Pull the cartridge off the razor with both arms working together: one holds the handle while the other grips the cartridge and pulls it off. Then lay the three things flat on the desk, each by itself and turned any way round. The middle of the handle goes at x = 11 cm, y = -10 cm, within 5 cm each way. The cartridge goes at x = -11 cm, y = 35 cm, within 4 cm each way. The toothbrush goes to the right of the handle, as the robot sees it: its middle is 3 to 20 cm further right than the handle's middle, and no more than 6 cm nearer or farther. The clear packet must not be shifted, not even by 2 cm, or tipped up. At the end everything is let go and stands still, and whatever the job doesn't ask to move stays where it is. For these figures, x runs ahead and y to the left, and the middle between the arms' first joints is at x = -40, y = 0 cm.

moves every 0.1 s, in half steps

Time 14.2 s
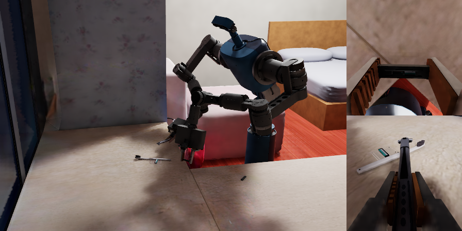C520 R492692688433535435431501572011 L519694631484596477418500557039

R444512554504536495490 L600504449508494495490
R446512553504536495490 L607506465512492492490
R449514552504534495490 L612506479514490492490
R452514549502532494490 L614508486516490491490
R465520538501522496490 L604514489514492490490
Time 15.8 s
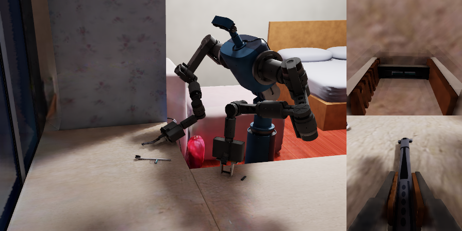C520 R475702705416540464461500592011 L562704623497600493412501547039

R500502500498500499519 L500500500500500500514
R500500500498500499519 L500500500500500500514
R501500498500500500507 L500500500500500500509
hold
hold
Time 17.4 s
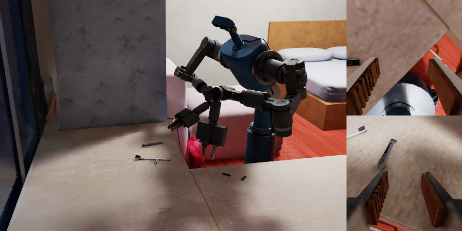C520 R496691729419537454451502587029 L541688634488599489419496559042

R552488602499486504500 L429504538487542525494
R544490589499488504500 L429506538487544525500
R531492560499492502500 L431506536487544525500
R520496539501496503500 L431504536487544525500
R510498519 L431506536487544523500
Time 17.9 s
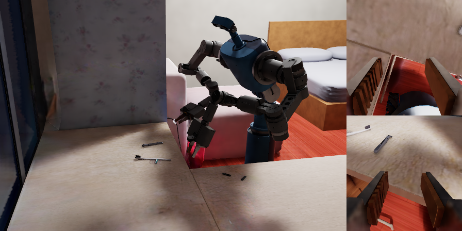C520 R506688749423534446443500582029 L519689644458590488456491589037

R502502505 L431506536489544524500
L431506536488544526500
L431506536487544525500
L433508537487540523500
L435510538490536522500
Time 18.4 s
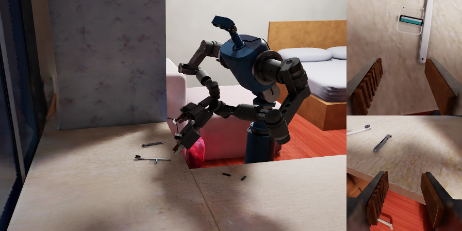C520 R507688749423534446443500582029 L501691653437577499496498600037

L446516536493528514500
L456518533495518509500
L469514525498510506500
L483512517
L493506508
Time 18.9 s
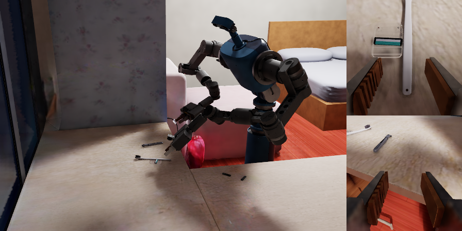C520 R507688749423534446443500582029 L492695659432573505509501600037

L499502504
hold
hold
L499508502500502500489
L497516503500502500489
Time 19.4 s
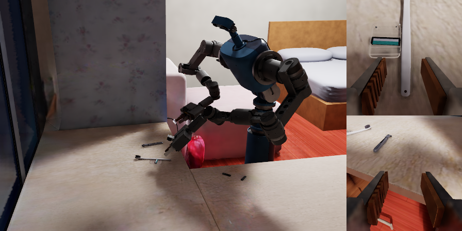C520 R507688749423534446443500582029 L492696660432573505509501600029

L497526503500504500500
L496532505
L497528503
L499520502
L500512500
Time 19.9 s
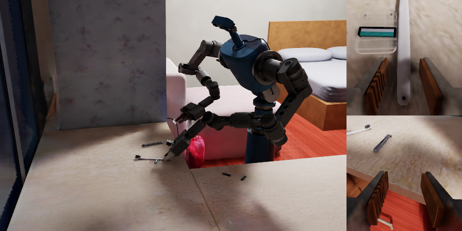C520 R507688749423534446443500582029 L491702660432573507511501599027

L500506500
hold
hold
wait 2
L499502502
L500504500
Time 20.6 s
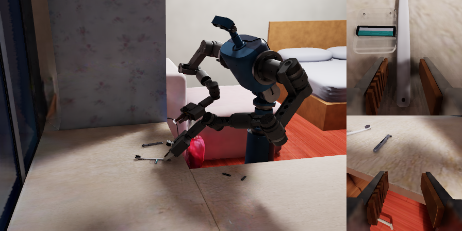C520 R507688749423534446443500582029 L491703660432573507511502599027

L502504501500502500474
L500502500500502500474
L500500500500500500490
L500500500500500500490
L500500500500500500490
L500496500
L500490500
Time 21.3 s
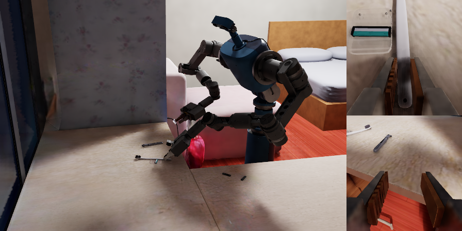C520 R507688749423534446443500582029 L491703661432573508512501599011

L500478500
L501468498
L499464497
L498464499
L498472499
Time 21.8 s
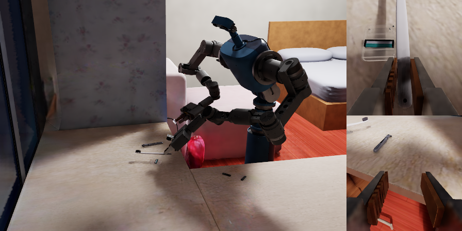C520 R507688749423534446443500582029 L491695661432573508512501599011

L500482500
L500492500
hold
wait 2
L500500513500504500490
L499500525
